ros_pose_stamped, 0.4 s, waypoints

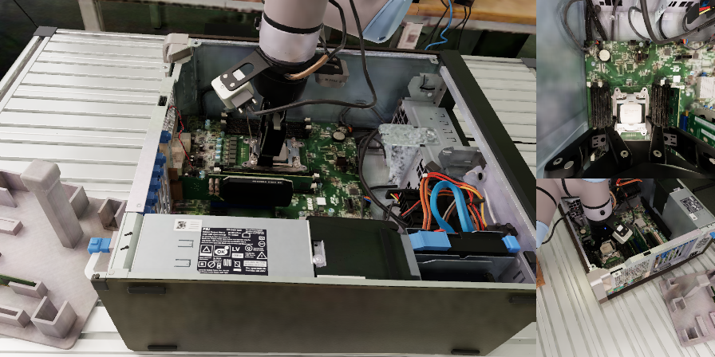R 321 -65 36, 2 -10 -99, 100 -1 2, 60. Camera 810 -105 492, -67 7 -73, 2 100 8
pose: {position: {x: 0.3214, y: -0.0652, z: 0.0357}, orientation: {x: 0.709, y: 0.704, z: -0.030, w: 0.042}}
gripper: {position: 0.0602}

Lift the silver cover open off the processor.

pose: {position: {x: 0.3214, y: -0.0642, z: 0.0393}, orientation: {x: 0.708, y: 0.700, z: -0.061, w: 0.072}}
gripper: {position: 0.0584}
